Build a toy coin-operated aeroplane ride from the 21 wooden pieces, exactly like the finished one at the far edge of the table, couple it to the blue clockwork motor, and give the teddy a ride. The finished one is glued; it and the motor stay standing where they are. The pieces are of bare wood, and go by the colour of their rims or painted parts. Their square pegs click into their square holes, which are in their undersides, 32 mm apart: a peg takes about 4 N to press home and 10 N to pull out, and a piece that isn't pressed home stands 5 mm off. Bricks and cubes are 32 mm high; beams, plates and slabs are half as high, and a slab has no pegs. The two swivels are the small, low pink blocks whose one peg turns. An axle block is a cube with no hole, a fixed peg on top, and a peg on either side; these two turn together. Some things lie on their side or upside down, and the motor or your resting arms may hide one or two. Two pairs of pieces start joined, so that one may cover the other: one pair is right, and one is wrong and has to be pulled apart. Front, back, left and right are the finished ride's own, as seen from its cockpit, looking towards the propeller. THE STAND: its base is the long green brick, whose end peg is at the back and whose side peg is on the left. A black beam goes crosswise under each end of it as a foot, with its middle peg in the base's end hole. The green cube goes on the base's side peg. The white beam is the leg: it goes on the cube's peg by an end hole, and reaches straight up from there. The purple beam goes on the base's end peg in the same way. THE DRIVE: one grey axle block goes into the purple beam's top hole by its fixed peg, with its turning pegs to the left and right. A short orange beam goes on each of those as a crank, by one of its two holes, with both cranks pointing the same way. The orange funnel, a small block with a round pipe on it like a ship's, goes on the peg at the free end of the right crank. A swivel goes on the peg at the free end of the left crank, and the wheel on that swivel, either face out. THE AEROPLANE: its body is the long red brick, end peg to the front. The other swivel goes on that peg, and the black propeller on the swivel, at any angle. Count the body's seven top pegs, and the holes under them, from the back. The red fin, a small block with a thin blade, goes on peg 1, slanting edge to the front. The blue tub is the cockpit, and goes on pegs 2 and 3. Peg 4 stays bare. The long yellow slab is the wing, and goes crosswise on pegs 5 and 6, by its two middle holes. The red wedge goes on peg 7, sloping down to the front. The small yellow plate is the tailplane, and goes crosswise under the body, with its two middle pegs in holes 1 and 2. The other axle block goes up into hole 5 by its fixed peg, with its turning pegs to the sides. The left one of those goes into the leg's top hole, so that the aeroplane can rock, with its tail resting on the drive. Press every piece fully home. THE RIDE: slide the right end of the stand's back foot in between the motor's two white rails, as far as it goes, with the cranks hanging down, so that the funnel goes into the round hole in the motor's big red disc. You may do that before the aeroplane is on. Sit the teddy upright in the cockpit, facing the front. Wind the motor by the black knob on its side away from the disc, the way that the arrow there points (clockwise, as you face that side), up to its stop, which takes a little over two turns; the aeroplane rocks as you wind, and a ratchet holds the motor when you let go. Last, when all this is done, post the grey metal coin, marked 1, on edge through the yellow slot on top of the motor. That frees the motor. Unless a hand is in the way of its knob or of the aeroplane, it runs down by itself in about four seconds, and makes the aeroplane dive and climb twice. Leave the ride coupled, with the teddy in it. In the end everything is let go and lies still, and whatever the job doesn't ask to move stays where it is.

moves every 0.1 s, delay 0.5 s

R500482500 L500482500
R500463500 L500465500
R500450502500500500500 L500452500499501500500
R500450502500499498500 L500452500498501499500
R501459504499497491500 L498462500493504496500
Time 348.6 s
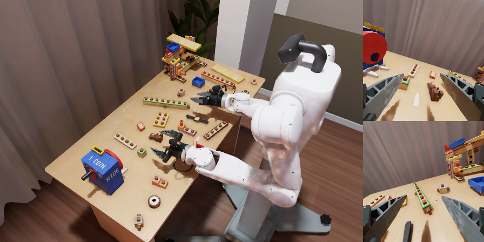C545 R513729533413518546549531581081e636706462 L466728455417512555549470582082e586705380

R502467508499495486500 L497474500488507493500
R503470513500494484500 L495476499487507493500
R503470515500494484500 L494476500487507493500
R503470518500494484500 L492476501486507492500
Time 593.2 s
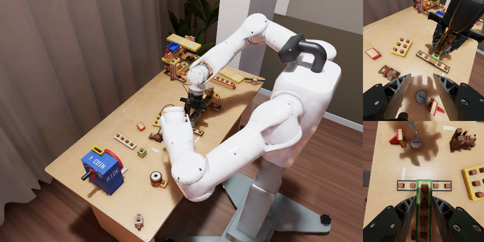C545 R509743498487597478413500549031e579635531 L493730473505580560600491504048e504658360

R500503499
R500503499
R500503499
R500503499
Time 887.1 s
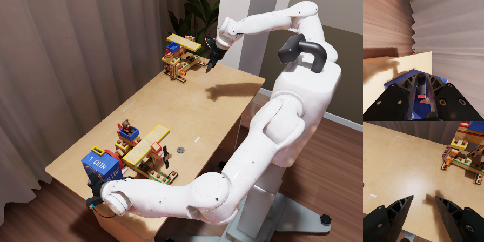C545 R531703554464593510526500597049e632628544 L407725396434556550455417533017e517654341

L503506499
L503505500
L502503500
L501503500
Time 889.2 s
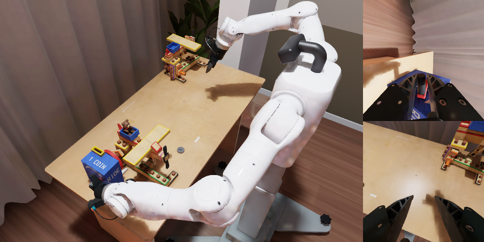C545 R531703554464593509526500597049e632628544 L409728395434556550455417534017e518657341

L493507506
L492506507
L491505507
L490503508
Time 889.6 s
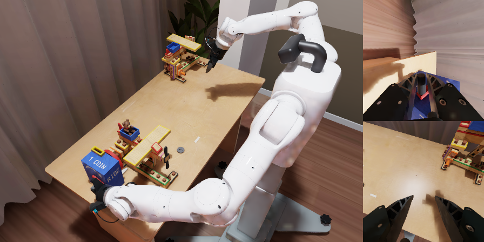C545 R531703554464593509526500597049e632628544 L408734395434557550455418534017e519663343

L490502508
L489501509e495511515
L489500510e495511516
L488497510
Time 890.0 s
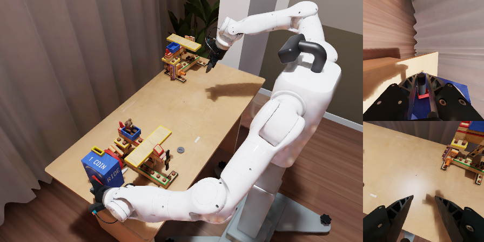C545 R531703554464593509526500597049e632628544 L407738397434557550455418534017e518667346

L488496510
L488494510
L488493511
L489491511
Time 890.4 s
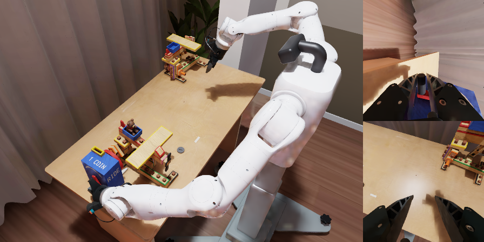C545 R531703554464593509526500597049e632628544 L403741399434557550455418534017e516671352

L489489510
L490488510
L489486511
L490483510
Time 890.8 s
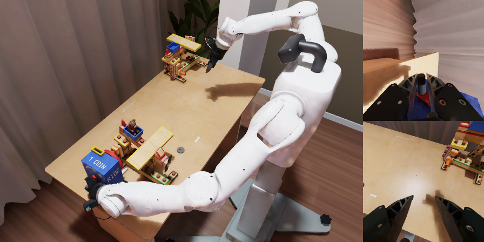C545 R531703554464593509526500597049e632628544 L399741402435557550454418534017e513673357

L491482510
L492480509
L491476510503501502490
L491472510503501502490
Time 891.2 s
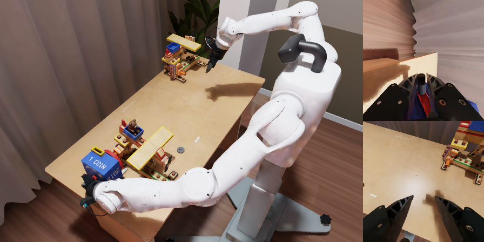C545 R531703554464593509526500597049e632628544 L396739404435558549454418534017e511673361

L492469510504501503490
L493468509504501504490
L495471507504501503490
L499479504
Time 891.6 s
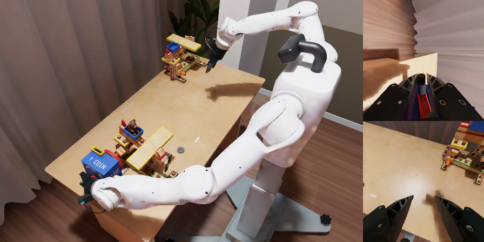C545 R531703554464593509526500597049e632628544 L395738404435559548452420536017e510672362

L501480503
L503480502
L504482501
L505484500
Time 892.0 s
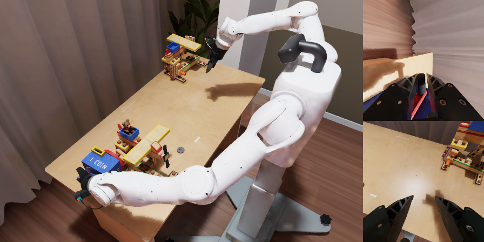C545 R531703554464593509526500597049e632628544 L394731405435558549453419535017e510670360

L506485499
L507486498
L507488497
L508490497
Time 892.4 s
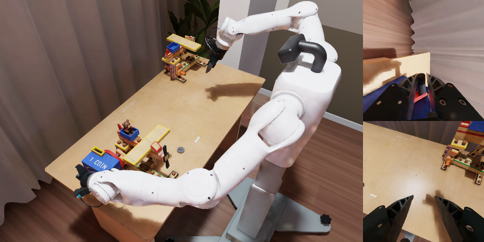C545 R531703554464593509526500597049e632628544 L395726405435558549453418534017e511668356

L509491496e509499488
L509493495e510499489
L509495495
L509497495
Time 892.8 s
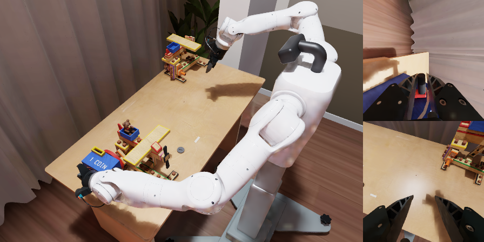C545 R531703554464593509526500597049e632628544 L397723403435557550454418534017e513666351

L509499494
L509501494
L508503494
L507505495e507504495
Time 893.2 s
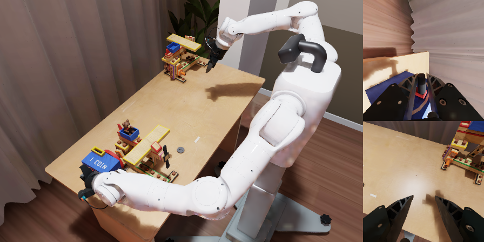C545 R531703554464593509526500597049e632628544 L401721401435557550454418533017e517665346

L506506495e507506497
L505506496
L505507496
L505509496
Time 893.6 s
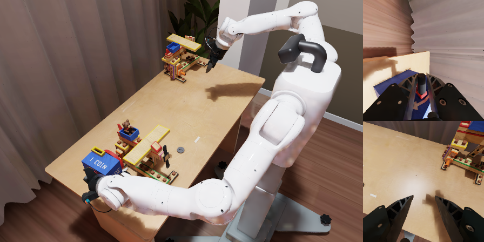C545 R531703554464593509526500597049e632628544 L405721399435556551455417533017e519663343

L505511496
L505511496
L504510496
L504510496e503506500
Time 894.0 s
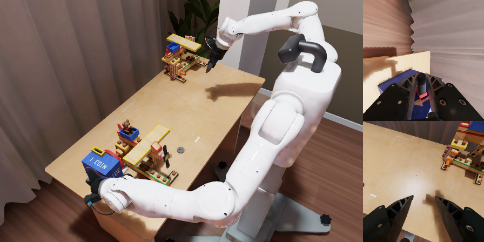C545 R531703554464593509526500597049e632628544 L406722397434555551455416532017e521664341

L504510496e503506501
L504509496
L504509497
L503509497
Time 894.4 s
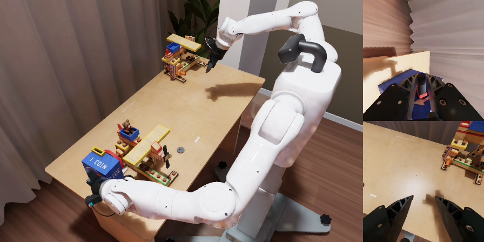C545 R531703554464593509526500597049e632628544 L407723397434554552457416532017e521664341

L503509497
L503509497
L503509497
L503509497
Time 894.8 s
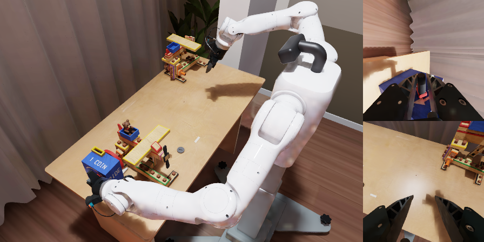C545 R531703554464593509526500597049e632628544 L407723397434554552457416532017e522665341

L503509497
L503509497
L503509497
L504506497
L504502497
L504503497
L502502498
L500501499
L501502499
L501503498e504507501
L501504498e504508501
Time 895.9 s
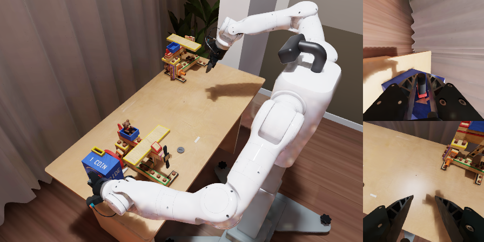C545 R531703554464593509526500597049e632628544 L408724396434556551455417533017e522664340

L501503499
L501503499
L501503499
L500502499
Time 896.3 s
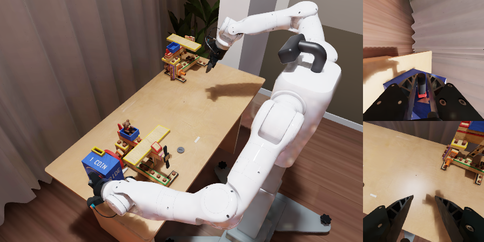C545 R531703554464593509526500597049e632628544 L408724396435556551455417533017e523664340

L500502499
L500502499
L500502499
L500502499
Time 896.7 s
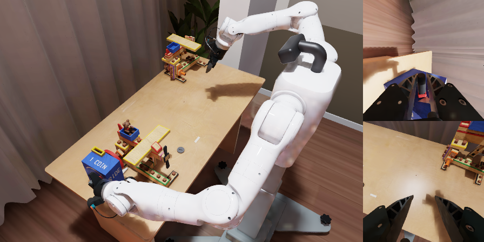C545 R531703554464593509526500597049e632628544 L409725396435556551455417533017e523666341

L500502499
L501502499
L501502499
L500502499
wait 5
L501504498500500500505
L502506498
L502510497
L503514497
L502517498
L500500500500500500500
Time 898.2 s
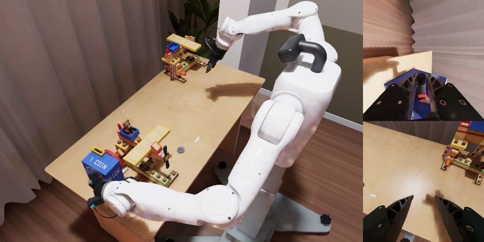C545 R531703554464593509526500597049e632628544 L409725396435556551455417533017e523666341

L500500500500500500500
L500494500
L499493500
L496507501
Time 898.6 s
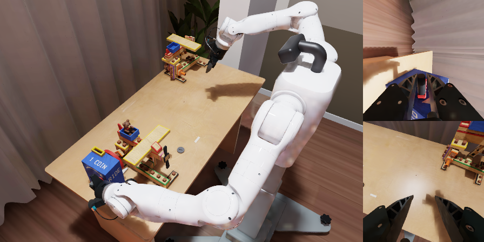C545 R531703554464593509526500597049e632628544 L409727396434555552456417533017e524667341

L494522502500499500500
L494524503
L496518504
L493509506
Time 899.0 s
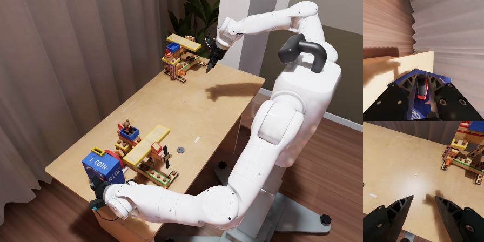C545 R531703554464593509526500597049e632628544 L410728395435556551455417533017e524668341

L492506507
L490503508
L489501509
L487498510
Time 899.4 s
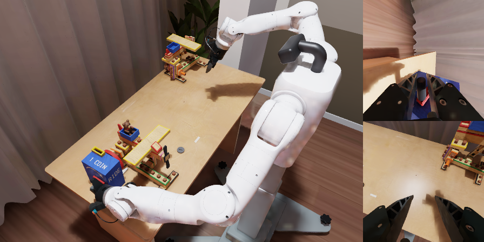C545 R531703554464593509526500597049e632628544 L408734396434556550455417533017e522672345

L486496511
L486493512
L485490512
L485488513502500502500
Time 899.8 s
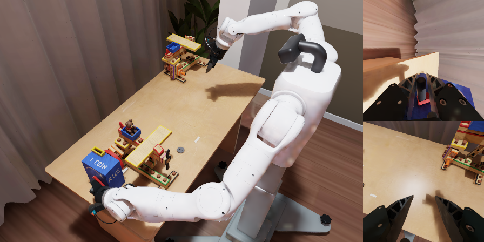C545 R531703554464593509526500597049e632628544 L406739397435557550454418534017e521675349

L485486514502500503500
L484482514503500503500
L484480515504501503500
L484477515504501503500
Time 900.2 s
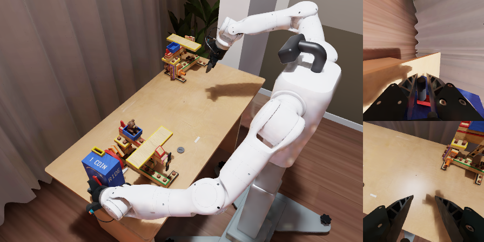C545 R531703554464593509526500597049e632628544 L402742399435558549453419535017e517677355

L484474515504500503500
L484471515504500504500
L484467516505501505500
L484464516505501505500
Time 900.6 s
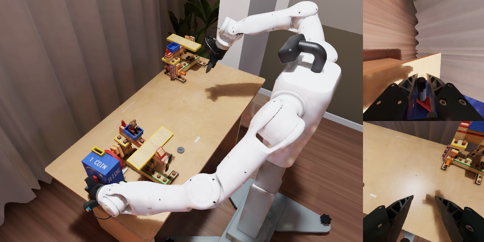C545 R531703554464593509526500597049e632628544 L399743401436560548452420536017e514677360

L484461516506501505500
L485459514506501506500
L487459512505500505500
L491465508504500504500
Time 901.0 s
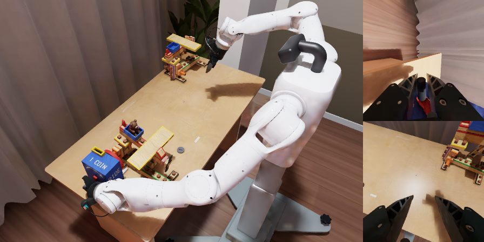C545 R531703554464593509526500597049e632628544 L398742402437562547451421537017e512676363

L495473504503501503500
L497478503503500502500
L499477502502500502500
L500477501502500502500
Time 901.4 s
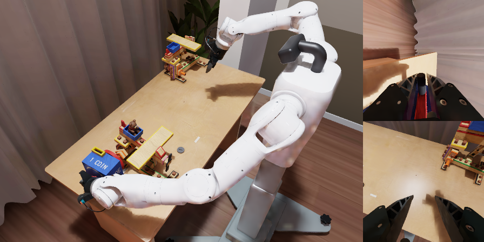C545 R531703554464593509526500597049e632628544 L395735405436560548452420536018e511675363

L501478500502500502500e506500491
L502479499502500503500e507501490
L503480498503500503500
L505482497502501502500
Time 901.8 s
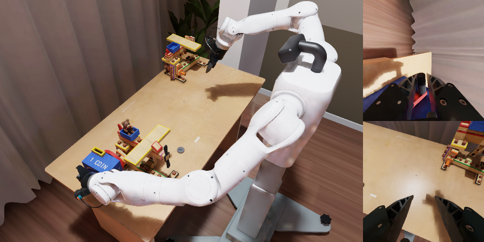C545 R531703554464593509526500597049e632628544 L394729406435558549453419535018e512673360

L505483496
L506485496
L506486495
L507488494
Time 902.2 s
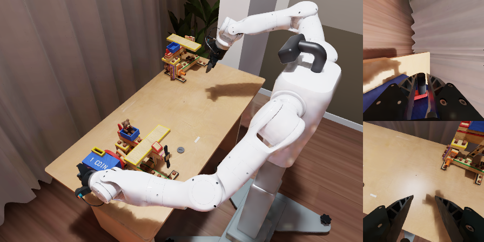C545 R531703554464593509526500597049e632628544 L396724404435558549453419535018e514673356

L506490494
L502491496
L501492497
L502492497
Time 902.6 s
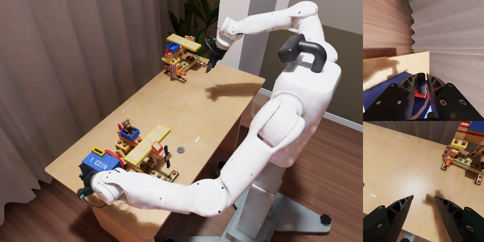C545 R531703554464593509526500597049e632628544 L400722402435558550454418535018e517672351

L501493496
L501493497
L501494496
L500494497
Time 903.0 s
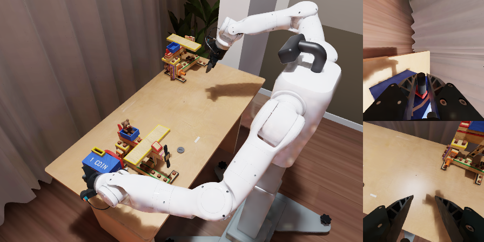C545 R531703554464593509526500597049e632628544 L403721400435558550454418534018e520671347

L499493498
L497493498
L497493499
L496492499
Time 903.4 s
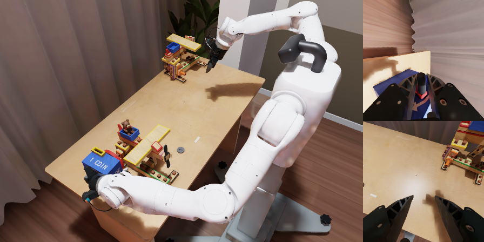C545 R531703554464593509526500597049e632628544 L405722399435557550454418534018e521670345

L496492499
L497493499
L497494499
L497494499
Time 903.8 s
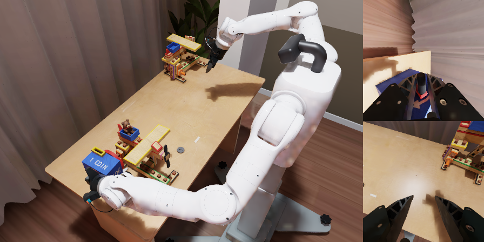C545 R531703554464593509526500597049e632628544 L406722399435557550454418534018e522670344

L497494499
L497494499
L497494499
L497494499
L497494499
L497494499
L497494499
L497494499
L498495499
L499496498
L499496497
L500497497
L499496498
L498496498
L498496498
L498496499
L498496499
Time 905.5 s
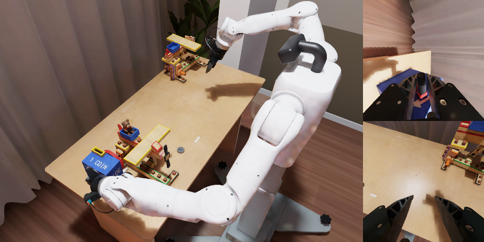C545 R531703554464593509526500597049e632628544 L406722398435557551454418534018e522669344

L498496499
L498496499
L498496499
L498496499
L498496499
L498496499
L498496499
L498496499
L495495500501499501490
L493493502
L494493502500499501524
L496494501500500501524
L498497500500500500517
L501503500
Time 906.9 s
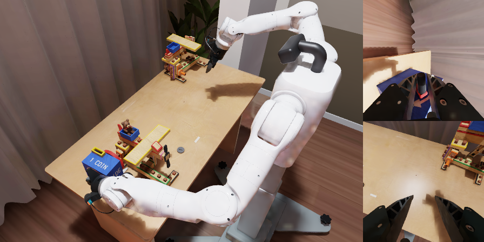C545 R531703554464593509526500597049e632628544 L407722398435557551454418534018e523669343

L502505500
L502505500
L502504500
R495505486500495499505 L501503500
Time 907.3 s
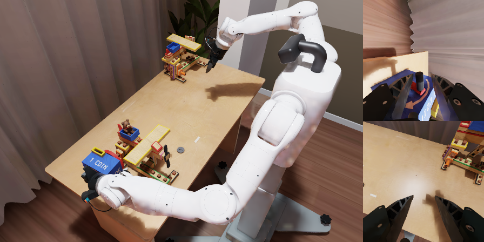C545 R531703554464593509526500597049e632628544 L404719399434555551456417533039e522669344

R490511472500490499505 L501502501
R485518455500484498500e477491501
R482522448501481498500e469490500
R481523445502479497500
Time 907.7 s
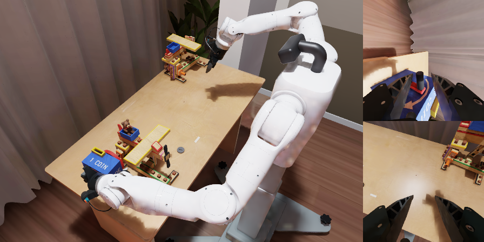C545 R531703554464593509526500597049e631628544 L404719399434555551455417533040e521669344

R481523443501479497500
R482525442500479497500
R481525442500479497500
R480524442501479498500e450499488
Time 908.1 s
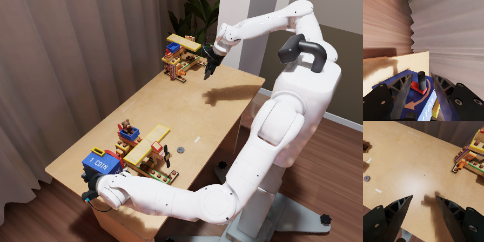C545 R526708542464593504510500599053e625627545 L404720398434556550455417533040e522669344

R479524442501479498500e448499483
R481525444501479497500
R481525444501480497500
R481525443501480497500
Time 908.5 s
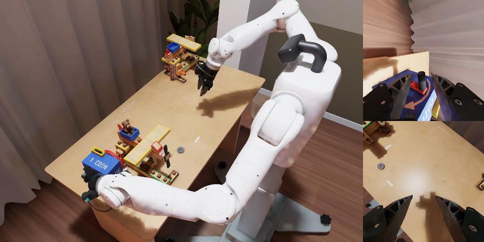C545 R518717520467594495481498598053e610626543 L404720399434556550455417533040e522669344

R480524442500479498500
R480523444500480498500
R481523446501481498500
R485519455501484498500
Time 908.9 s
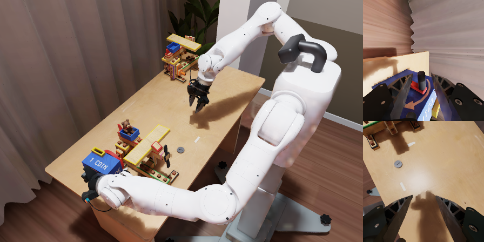C545 R510726498472595488454498589053e590627537 L404720399434556550455417533040e522669344

R488516463501487499500
R490512474501490499500
R493510478500492499500
R496506489500496500500
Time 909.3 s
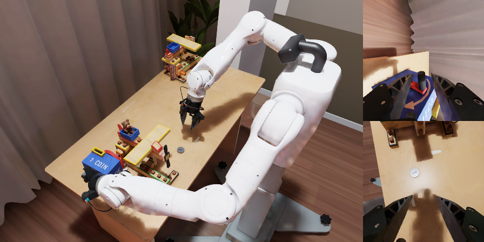C545 R502735476479596481431499572053e572631525 L404720399434556550455417533040e522669344

R499503496
hold
hold
hold
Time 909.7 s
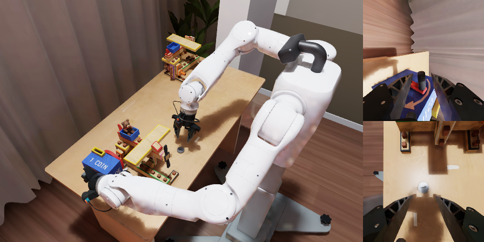C545 R497741462485596479419500559053e562635514 L404720399434556550455417533040e522669344

hold
R500511501
R499521501
R500524499
R499520496
R498515496
R499512497
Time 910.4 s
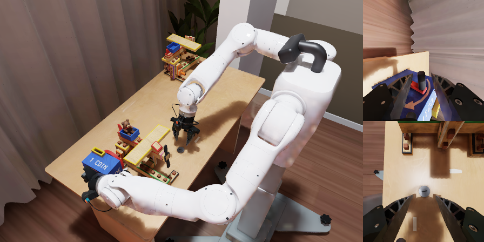C545 R496742460485596478418500557053e561636511 L404720399434556550455417533040e522669344

R500507498
R500504498
R500501499500500500460
R500500500500500500460
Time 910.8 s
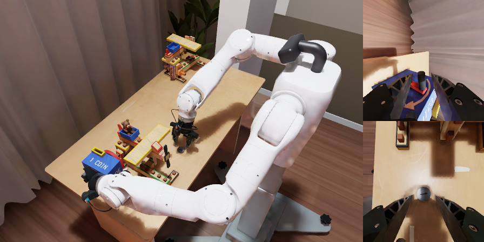C545 R495750460485596478418500557053e560641509 L404720399434556550455417533040e522669344

R500500500500500500460
R500500501500500500465
R500500500500500500465
R500500500500500500465
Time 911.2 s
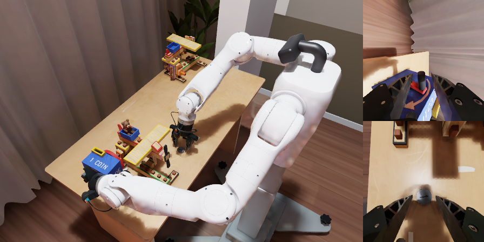C545 R495753459485596478418500557053e559643507 L404720399434556550455417533040e522669344

hold
hold
hold
hold
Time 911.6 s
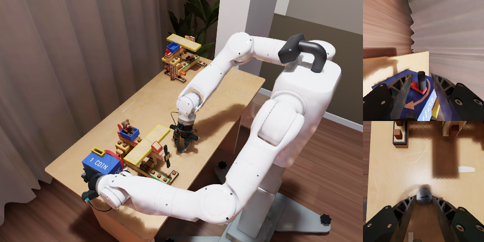C545 R495753459485596478418500557035e559643508 L404720399434556550455417533040e522668343

R500488500 L507494494
R500477501 L515488488
R495465515494507503490 L520477488496503505514
R491460528489515505490 L523470493493506508514
R488457546486520506490 L525461507489510513508
R488454551483522506490 L525454518486512518500e523492483
R487453556483523507490e550500546 L531458531485514520500e524509489
R487454555483523507490e550504539 L533462537487513520500
R488456554482523507490 L537475545487513520500
